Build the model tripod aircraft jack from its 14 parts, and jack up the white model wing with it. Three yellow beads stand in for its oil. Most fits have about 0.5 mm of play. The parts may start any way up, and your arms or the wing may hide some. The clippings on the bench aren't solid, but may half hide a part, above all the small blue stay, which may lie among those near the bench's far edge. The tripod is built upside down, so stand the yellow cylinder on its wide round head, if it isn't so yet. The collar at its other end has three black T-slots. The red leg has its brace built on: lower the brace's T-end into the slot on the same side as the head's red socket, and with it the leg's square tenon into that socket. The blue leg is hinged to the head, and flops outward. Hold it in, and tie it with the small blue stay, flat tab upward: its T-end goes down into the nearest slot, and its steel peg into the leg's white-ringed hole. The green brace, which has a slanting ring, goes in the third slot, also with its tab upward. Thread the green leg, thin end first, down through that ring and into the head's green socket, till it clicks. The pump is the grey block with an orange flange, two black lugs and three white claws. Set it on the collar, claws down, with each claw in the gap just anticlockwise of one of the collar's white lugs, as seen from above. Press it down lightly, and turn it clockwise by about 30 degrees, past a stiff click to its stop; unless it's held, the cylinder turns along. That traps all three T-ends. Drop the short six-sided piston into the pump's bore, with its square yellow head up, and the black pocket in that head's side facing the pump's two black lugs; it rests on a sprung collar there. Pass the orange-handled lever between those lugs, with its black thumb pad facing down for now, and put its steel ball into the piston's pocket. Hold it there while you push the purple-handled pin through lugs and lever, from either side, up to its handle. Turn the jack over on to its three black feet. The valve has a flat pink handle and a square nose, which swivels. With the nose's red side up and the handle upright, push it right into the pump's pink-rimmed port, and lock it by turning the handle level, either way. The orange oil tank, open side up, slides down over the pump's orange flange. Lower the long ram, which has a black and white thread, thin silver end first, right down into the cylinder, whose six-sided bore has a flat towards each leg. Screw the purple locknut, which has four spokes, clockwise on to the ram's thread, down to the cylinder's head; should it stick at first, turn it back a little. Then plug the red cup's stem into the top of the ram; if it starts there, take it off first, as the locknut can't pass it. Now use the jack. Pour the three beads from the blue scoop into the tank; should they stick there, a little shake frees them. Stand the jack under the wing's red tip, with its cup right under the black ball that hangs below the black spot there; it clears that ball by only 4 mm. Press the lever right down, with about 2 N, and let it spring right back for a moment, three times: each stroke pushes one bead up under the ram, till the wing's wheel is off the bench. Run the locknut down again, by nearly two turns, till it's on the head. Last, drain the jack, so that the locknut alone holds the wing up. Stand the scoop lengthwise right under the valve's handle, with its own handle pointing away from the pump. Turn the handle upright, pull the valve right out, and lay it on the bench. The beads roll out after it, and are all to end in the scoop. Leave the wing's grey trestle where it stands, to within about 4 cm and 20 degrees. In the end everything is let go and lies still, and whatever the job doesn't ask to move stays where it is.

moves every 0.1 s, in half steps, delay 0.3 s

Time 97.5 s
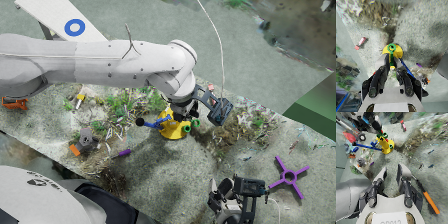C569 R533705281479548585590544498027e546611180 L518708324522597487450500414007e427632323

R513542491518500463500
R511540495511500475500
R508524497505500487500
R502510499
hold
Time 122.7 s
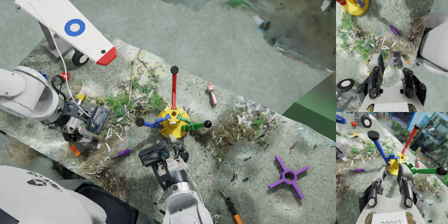C569 R497708310477537590589472535031e547665185 L448714314541590489468502405041e345640329

R494498509
hold
hold
hold
R495510521500500500495 L504524499500500500495
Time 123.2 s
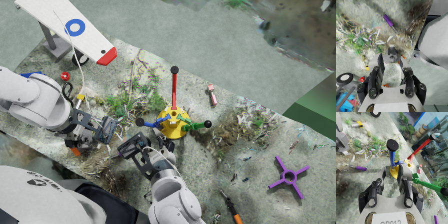C569 R490709314475546585581461544031e545675192 L446716311525596492468500405041e355644333

R490520541500500500495 L510546497500500500495
R490514531 L504538492
R496508518 L503522493
R496508515 L503518498
R496510518 L503520498
R496510518 L503522498
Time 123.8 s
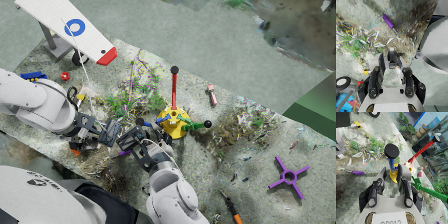C569 R489711319475546586581461544027e542680196 L448722311525596492469500405037e357646333

R498506511500500500473 L503514498500500500464
R500502503500500500473 L500506497500500500464
R500500500500500500485 L499500498500500500477
R500502500500500500488 L499500498500500500478
R500500500500500500488 L499502498500500500478
